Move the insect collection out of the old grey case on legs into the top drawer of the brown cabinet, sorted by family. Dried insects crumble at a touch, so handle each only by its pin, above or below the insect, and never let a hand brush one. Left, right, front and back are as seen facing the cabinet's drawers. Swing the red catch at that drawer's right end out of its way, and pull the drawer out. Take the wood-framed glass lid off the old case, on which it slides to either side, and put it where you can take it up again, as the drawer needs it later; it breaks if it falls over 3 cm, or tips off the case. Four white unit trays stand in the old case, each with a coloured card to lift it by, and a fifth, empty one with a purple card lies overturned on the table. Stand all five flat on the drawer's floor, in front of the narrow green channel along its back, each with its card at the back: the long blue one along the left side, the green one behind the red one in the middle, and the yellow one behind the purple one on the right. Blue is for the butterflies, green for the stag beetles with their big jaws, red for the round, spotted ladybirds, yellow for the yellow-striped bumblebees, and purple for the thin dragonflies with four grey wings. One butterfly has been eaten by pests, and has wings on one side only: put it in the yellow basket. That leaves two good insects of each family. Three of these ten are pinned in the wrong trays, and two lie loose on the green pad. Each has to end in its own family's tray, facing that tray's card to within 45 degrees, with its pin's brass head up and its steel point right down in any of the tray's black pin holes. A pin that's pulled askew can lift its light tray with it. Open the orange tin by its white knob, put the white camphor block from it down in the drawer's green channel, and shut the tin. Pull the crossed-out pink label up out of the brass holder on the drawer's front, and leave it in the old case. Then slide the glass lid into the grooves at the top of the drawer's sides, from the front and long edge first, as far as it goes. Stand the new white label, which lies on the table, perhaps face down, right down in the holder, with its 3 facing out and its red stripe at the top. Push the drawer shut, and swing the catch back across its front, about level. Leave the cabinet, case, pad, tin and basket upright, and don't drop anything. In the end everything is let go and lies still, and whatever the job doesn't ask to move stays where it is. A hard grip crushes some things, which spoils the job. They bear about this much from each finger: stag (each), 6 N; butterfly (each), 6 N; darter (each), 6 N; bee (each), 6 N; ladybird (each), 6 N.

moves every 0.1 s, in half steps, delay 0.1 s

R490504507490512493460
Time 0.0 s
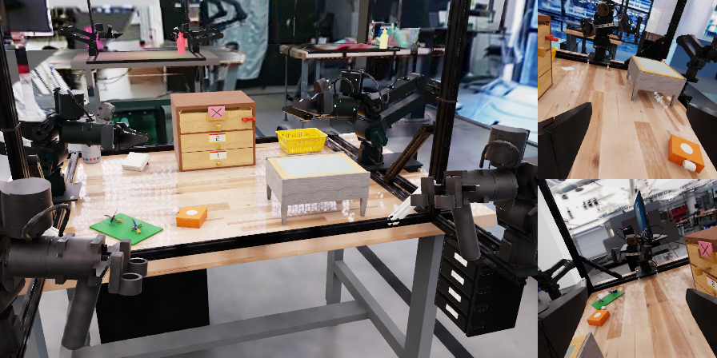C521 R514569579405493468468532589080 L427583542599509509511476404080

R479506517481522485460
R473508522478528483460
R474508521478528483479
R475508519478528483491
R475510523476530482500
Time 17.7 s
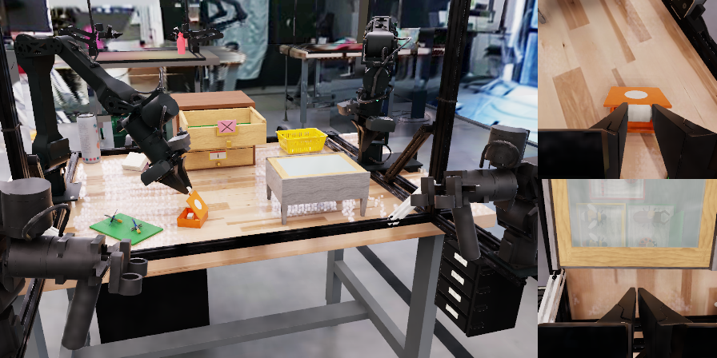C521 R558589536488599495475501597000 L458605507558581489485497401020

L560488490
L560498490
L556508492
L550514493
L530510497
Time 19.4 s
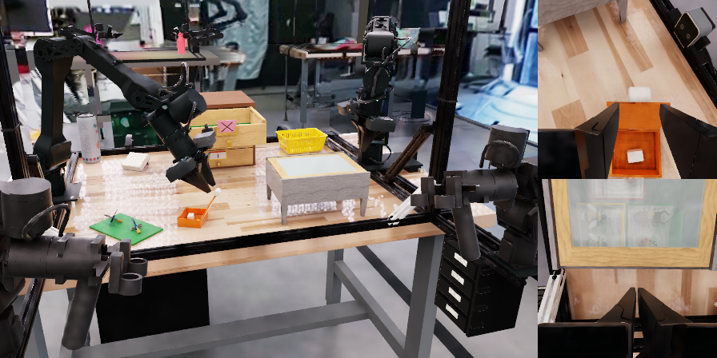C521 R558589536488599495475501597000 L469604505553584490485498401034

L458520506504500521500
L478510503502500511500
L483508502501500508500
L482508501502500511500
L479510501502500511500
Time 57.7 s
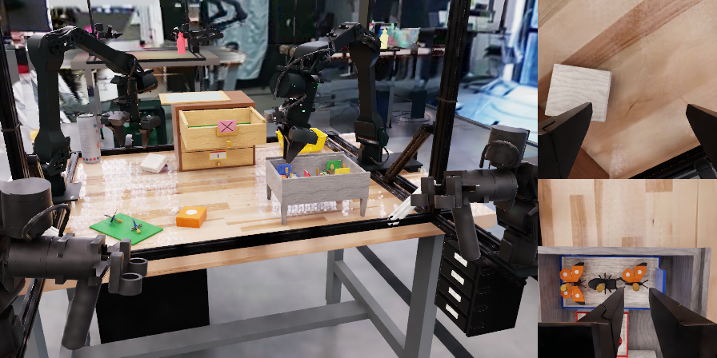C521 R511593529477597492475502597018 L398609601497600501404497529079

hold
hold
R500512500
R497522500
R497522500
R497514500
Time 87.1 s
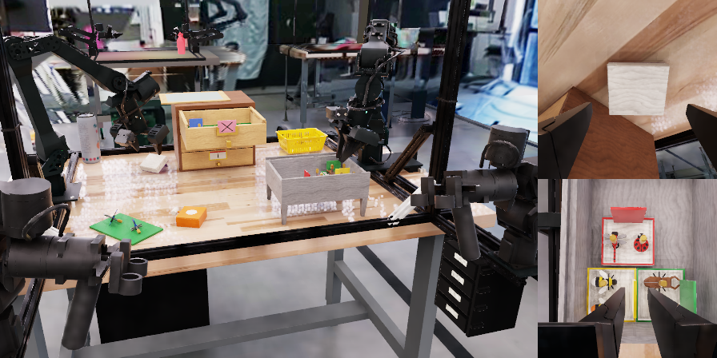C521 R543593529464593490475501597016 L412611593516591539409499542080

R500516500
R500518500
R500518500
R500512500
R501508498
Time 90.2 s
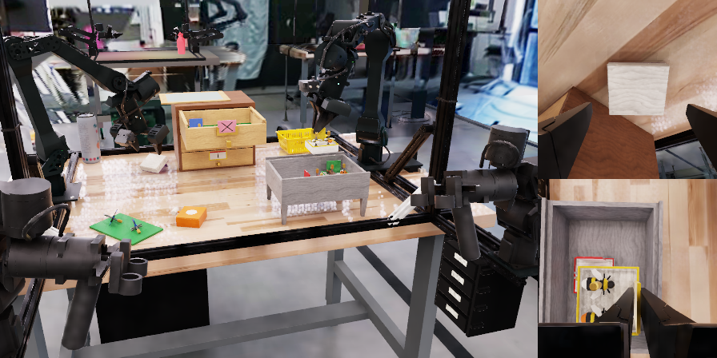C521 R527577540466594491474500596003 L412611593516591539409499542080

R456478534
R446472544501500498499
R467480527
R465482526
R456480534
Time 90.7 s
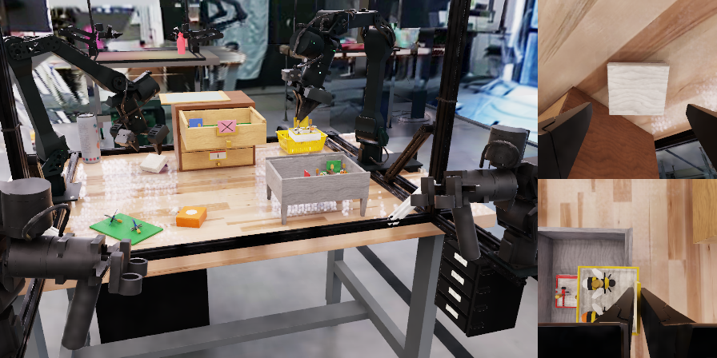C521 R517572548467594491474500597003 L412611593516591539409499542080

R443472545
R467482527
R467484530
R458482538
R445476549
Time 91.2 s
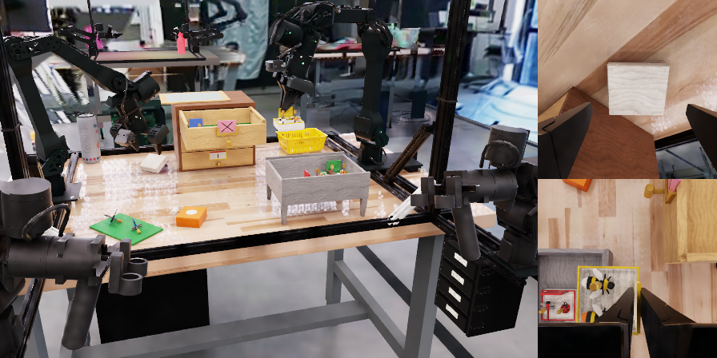C521 R507567557468594491474500597003 L412611593516591539409499542080

R467486530
R466488532500498500499
R458490541
R449486554
R469492531
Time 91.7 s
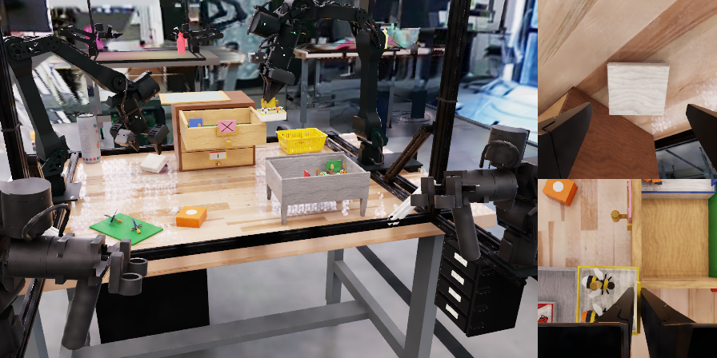C521 R496564567468594491473500596003 L412611593516591539409499542080

R469496534
R462496544500498503499
R451496558
R469496534
R471500535
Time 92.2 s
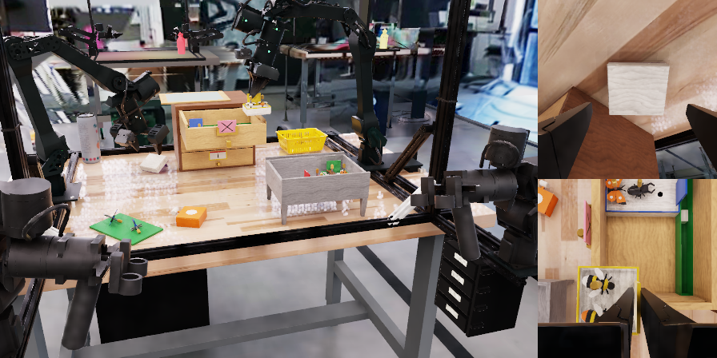C521 R485563579467594491472500596003 L412611593516591539409499542080

R462500547498500503499
R455502559
R472500537
R479512527500498503499
R483526525
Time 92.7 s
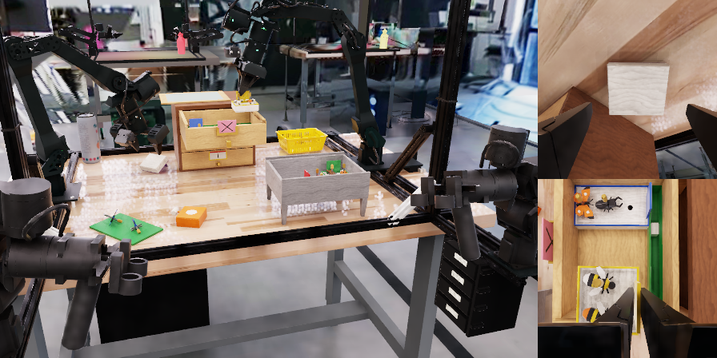C521 R478564588466593490473501596003 L412611593516591539409499542080

R482526527
R492512514
R498514506
R502520501
R502522501
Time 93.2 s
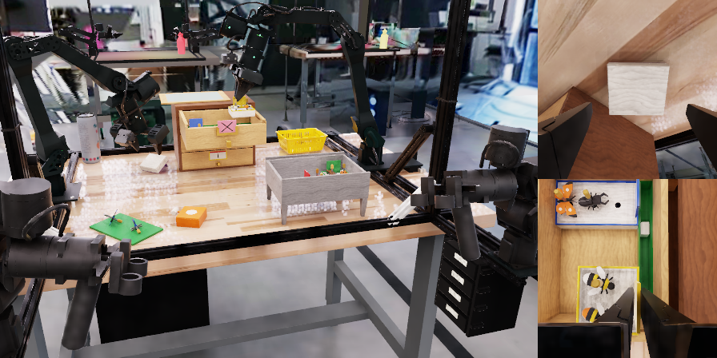C521 R476569593465593490472500596003 L412611593516591539409499542080

R500516503
R500512503
R502510501
R502510501
R502510501
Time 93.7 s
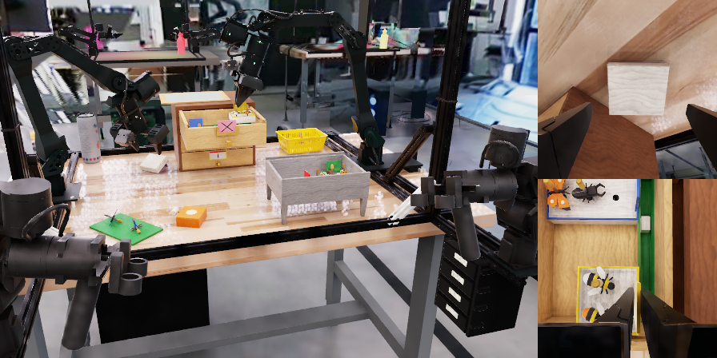C521 R476573593465593490472500596003 L412611593516591539409499542080

R502510501
R500506500
hold
hold
hold
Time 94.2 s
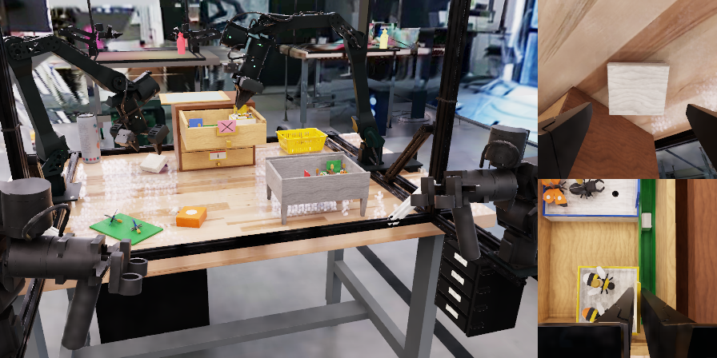C521 R476574593465593489472500596003 L412611593516591539409499542080

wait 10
R502508504
R505520506498498499499
R504524505
R500522503
R500518500
R500512500
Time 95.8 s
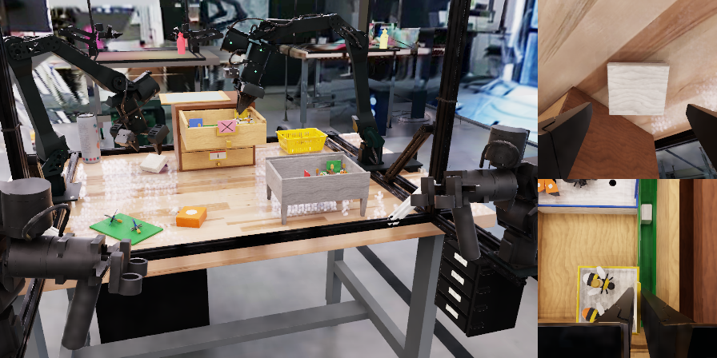C521 R477579594466593489471501596003 L412611593516591539409499542080

R500508500
R500508500
R500510500
R500512500
R500512500
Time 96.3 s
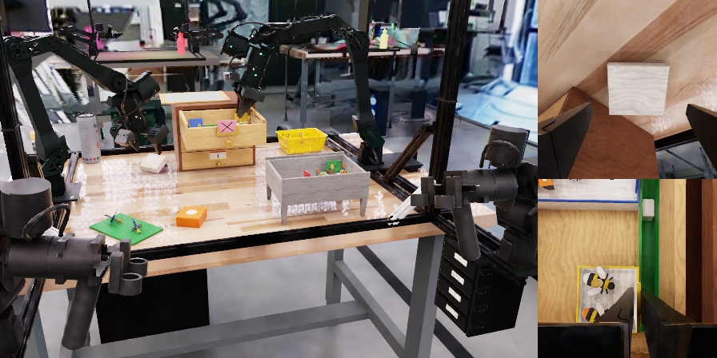C521 R477581594466593488471501596003 L412611593516591539409499542080

R500510500
R500504500
hold
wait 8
R502500501500500500515 L504516508
R502500501500500500515 L509532517
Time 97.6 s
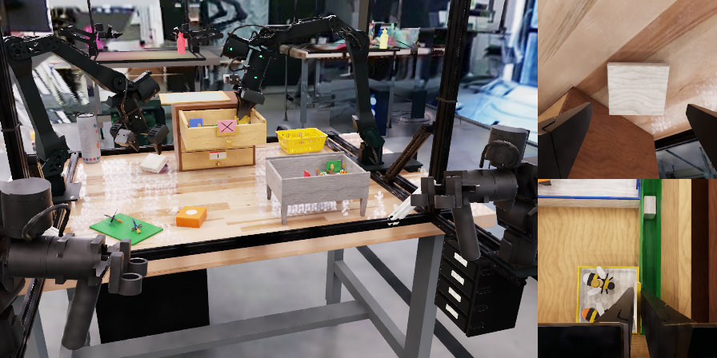C521 R477583594466593488471501596004 L412611593516591539409499542080

R500502500500500500512 L507540518
L506536515
L504520508
R502488501 L504514505
R502480501 L502512504
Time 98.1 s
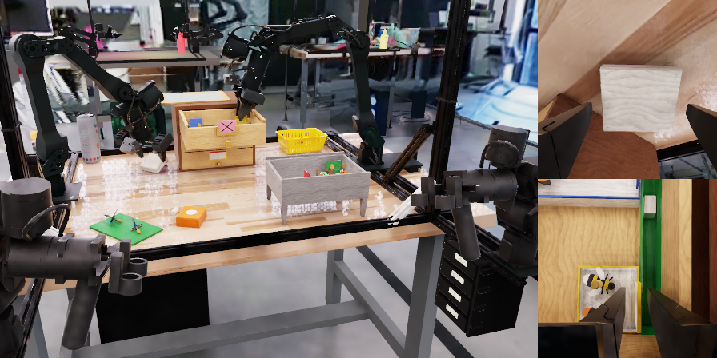C521 R477582594466593488471501596016 L414618597516591539409498541080

R502478501 L502512504
R502484501 L500510503
R500486500 L502508501
R500488500 L502508501
R500488500 L502508501
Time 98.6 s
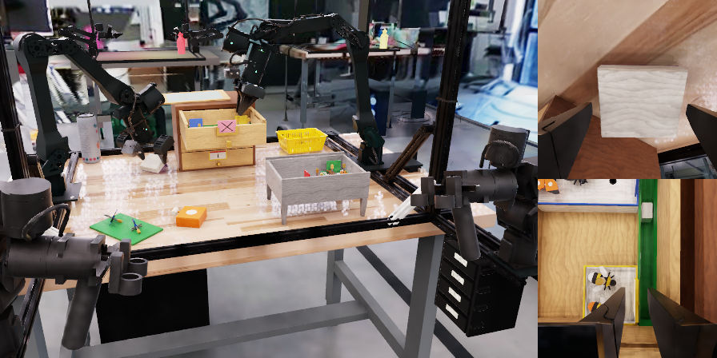C521 R477578594465593488471501596016 L414620598516590540409499541080

R500490500 L500508500
R502490501 L500508500
R500492500 L500506500
L501504498500502500478
L500502497500502500478
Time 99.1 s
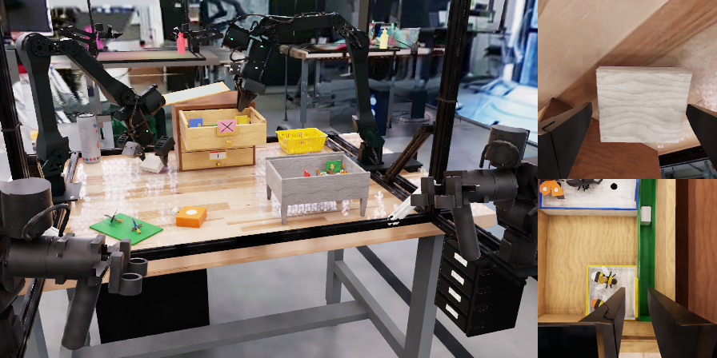C521 R477576594465593488471501596016 L414621599516590539409499541076

L498502499500500500485
L498502499499500502492
L498504499499500502492
L500502500500500500492
L500504497
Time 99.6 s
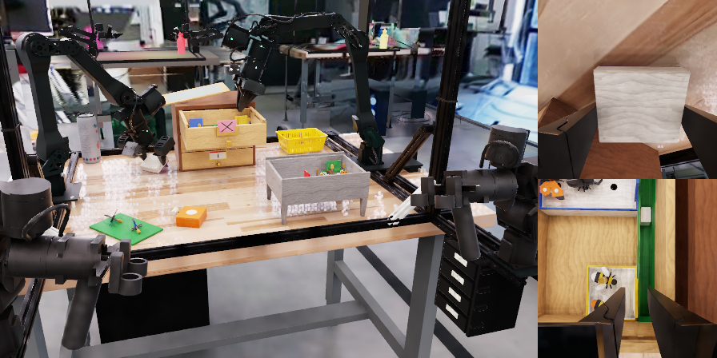C521 R477576594465593488471501596016 L414621599517590540409499542066

hold
hold
hold
R505496486498502509500 L499472494
R508490473498502519500 L500440493500500497490
R509488464499502524500 L504422495
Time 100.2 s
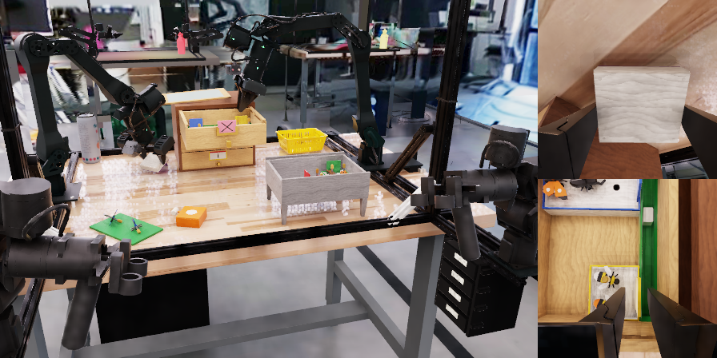C521 R478575591460591488472501596016 L414617597516591538409498542066

R507492478499500514500 L506448499502500494490
R506492479499502514500 L511452486504500488490
R507486475497502520500 L518444473505500481490
R508484463496502525500 L520432467504500478490
R506490479498502516500 L513454480504500485490
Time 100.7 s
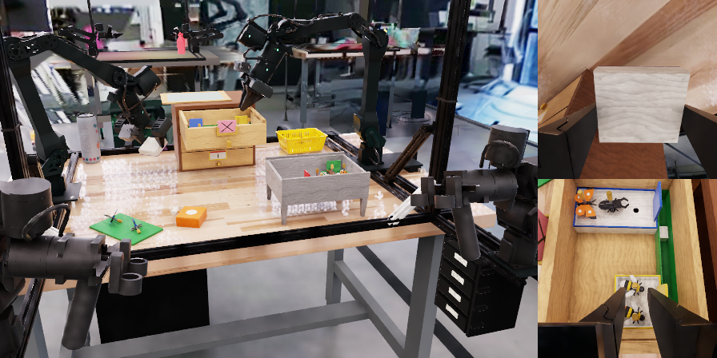C521 R480572585447584487472497596016 L416605593524589540409505542066

R506492479499502514500 L513452480504500485490
R509488474498502519500 L518440473505500481490
R509484464498502526500 L521430466505500476490
R506490479499502517500 L514452478504500485490
R506492479498502516500 L517452481504502485490
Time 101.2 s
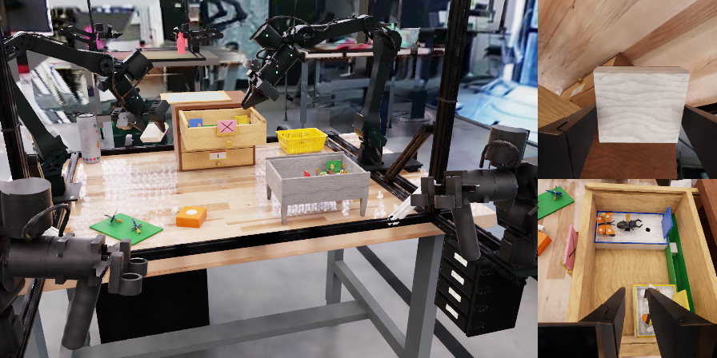C521 R482569579434574488475494597016 L420592587536583542411517542066

R508488473497502520500 L521438479503502480490
R509486464497502523500 L526426472504504475490
R506490479499502514500 L515452484502502484490
R507490480498502516500 L523452490501504486490
R509486474499504522500 L532442491501506483490
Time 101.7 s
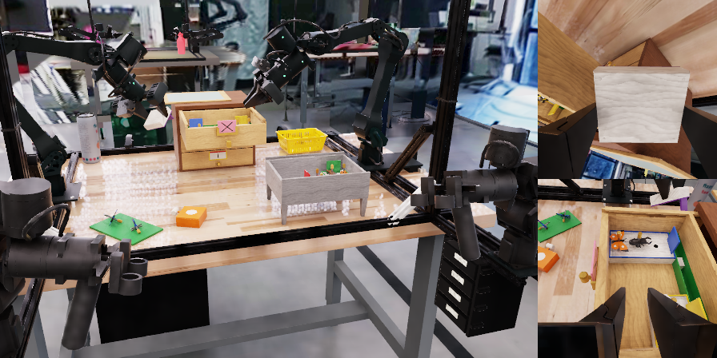C521 R484567572423563488477491597016 L425580582547577542415528545066

R512484464498502526500 L538428489503510477490
R511484466498502526500 L544440501502510481490
R512484464498502526500 L555448514502512484490
R510482467496504525500 L557454518502512487490
R510484467497504523500 L559464522502512487490
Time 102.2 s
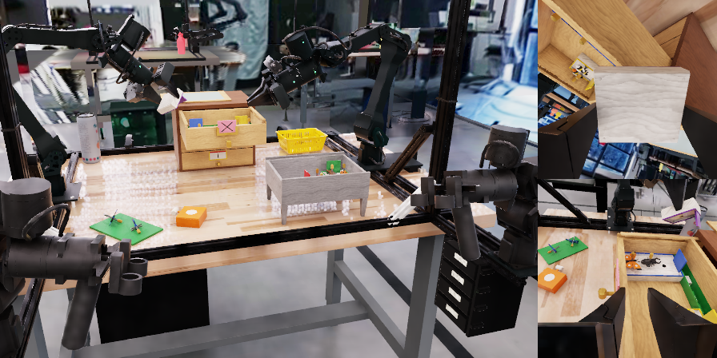C521 R487563564411545488481488597016 L436567582561570538424539551066

R511484468497502523500 L564472528501510486490
R513484467496502525500 L568474529500510487490
R507490478498502516500 L541480519500506493490
R506490479498502516500 L546488510498506489490
R511486473499502522500 L561492506495508484490
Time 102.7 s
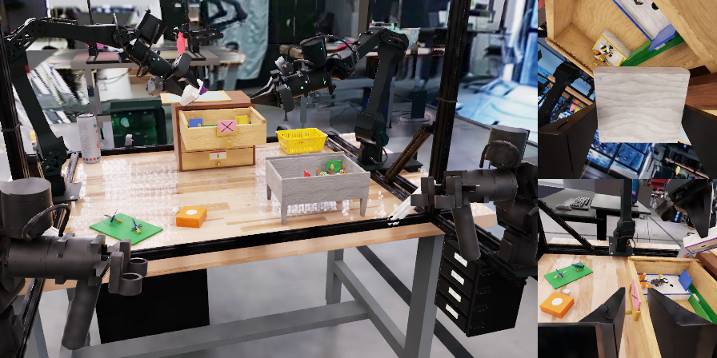C521 R489559557404527489485487598016 L450563587569565532431545557066

R513486467499502524500 L571492506493510482490
R512484464498504526500 L562484482491506478490
R513484463498504526500 L554482458488504476490
R513484467497502523500 L544482456487502478490
R511484468497502523500 L532480451487502478490
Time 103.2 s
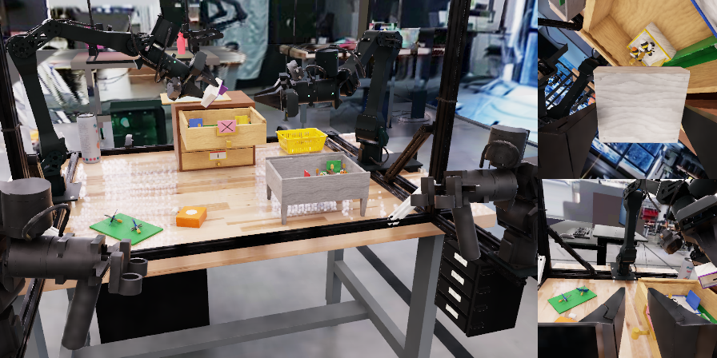C521 R492555548401506491490485598016 L465562582580555523443560556066

R513484467498502526500 L528478441487502475490
R513486467499502524500 L524478443487500475490
R506492482498502513500 L516476442485500473490
R501498496 L511472436485500471490
L508476446487500478490
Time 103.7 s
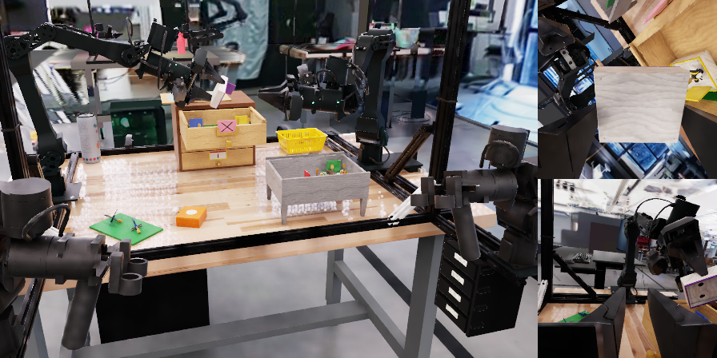C521 R495552541401489492494485599016 L471558568590541516457577547066

L508478446487500475490
L512476438483502469490
L508480453485502476490
L509482459487502475490
L513482450484502468490
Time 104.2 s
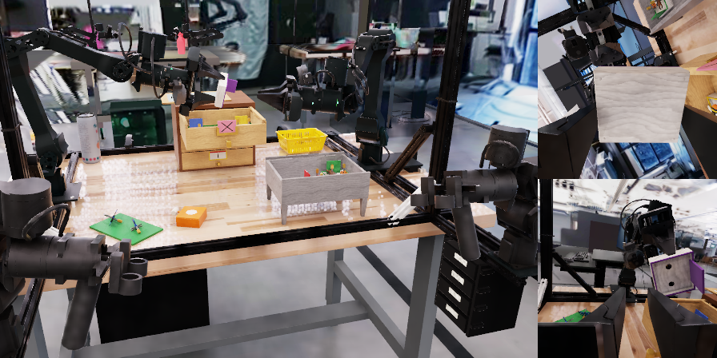C521 R495552541401489492494485599016 L474554554597523511474589537066

L516486439481506463490
L518490443481508463490
L516500452481508465490
L514504458485508471490
L511506468488506476490
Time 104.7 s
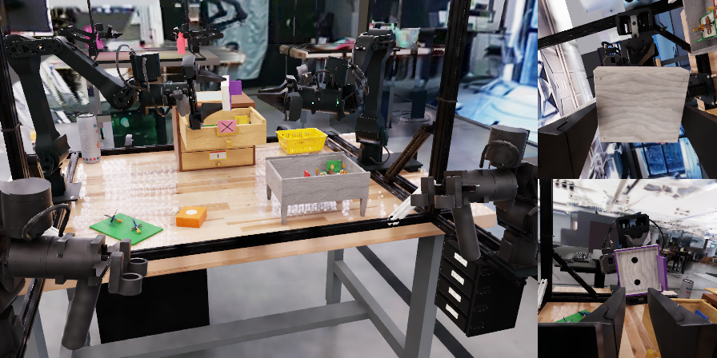C521 R495552541401489492494486599016 L478553541600497504502597523066

L508502476490506480490
L508502483492504484490
L505502486495502486490
L504502488496502489490
L503498492497502490490
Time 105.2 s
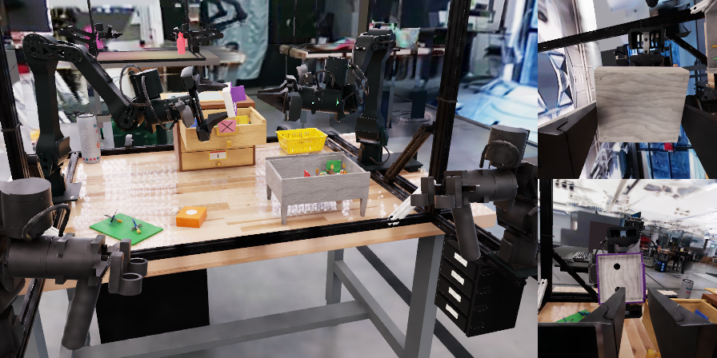C521 R495552541401489492494486599016 L480556535599483501517597516066

L503496492497502490490
L503498492496502492490
L503498492496502492490
L503498492498502493490
L501494496
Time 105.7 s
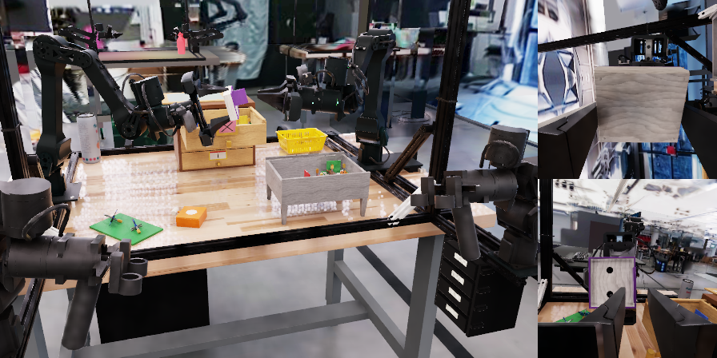C521 R495552541401489492494486599016 L481557533598479500521597514066

L500492500
L500492500
L499492502
L499490502
L499490502
L500494500
hold
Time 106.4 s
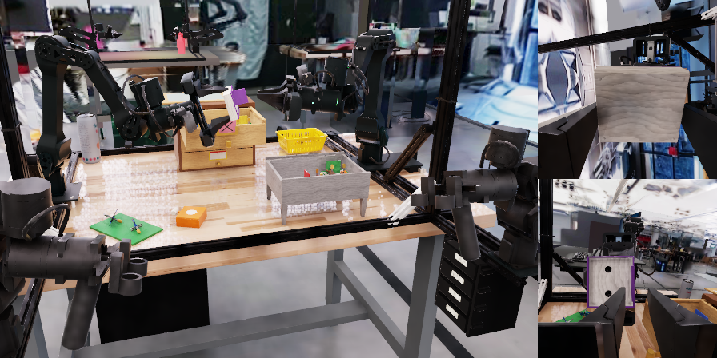C521 R495552541401489492494486599016 L481557533597477500523596513066

hold
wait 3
R485496496502500501500
R472492497503500502500
R477494497
R481496498
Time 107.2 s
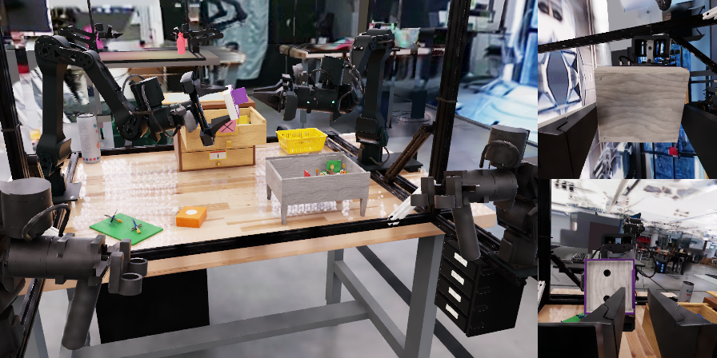C521 R492551541401488493494485599016 L481556533597477500523596513066

R481498495
R481496498
R488498499
R490500500
R491500498
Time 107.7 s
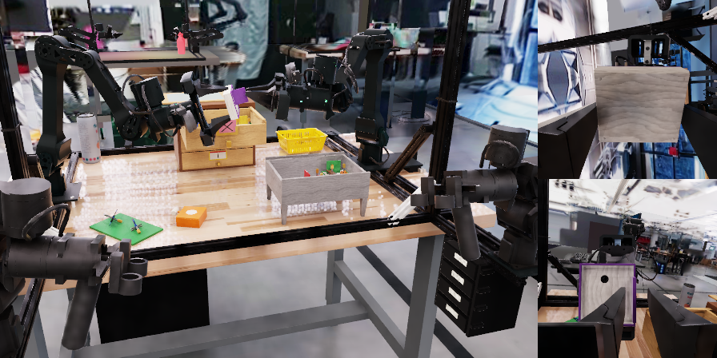C521 R488551541401488492494484599016 L481556533597477500523596513066

R490498497
R488498499
R490500500
R490498500
R494500501500498500484
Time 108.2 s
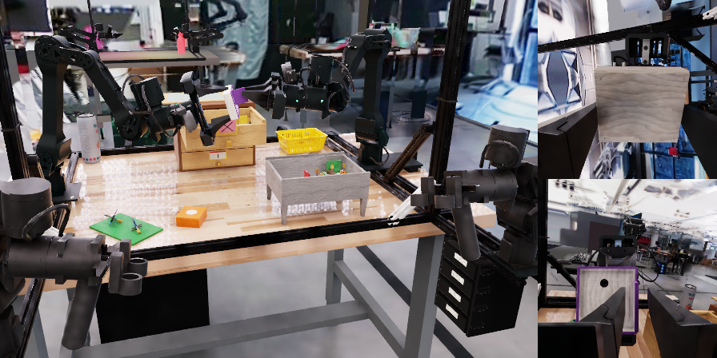C521 R485550540401488492494484599016 L481556533597477500523596513066

R497500500502498501484
R500502500500500500493
hold
hold
hold
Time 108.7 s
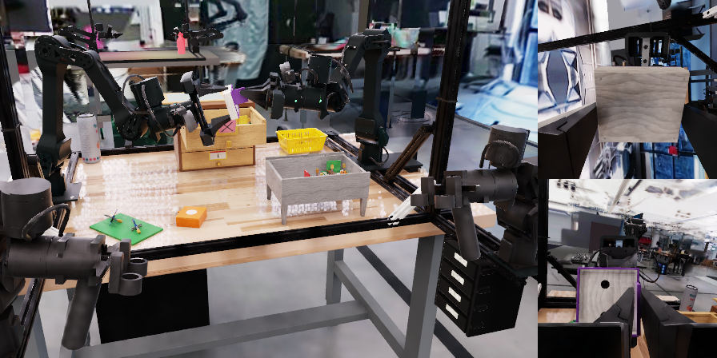C521 R485550540401488492494484598003 L481556533597477501523596513066

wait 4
L500500500500500500515
L501498498500500500515
L500500500500500500512
hold
hold
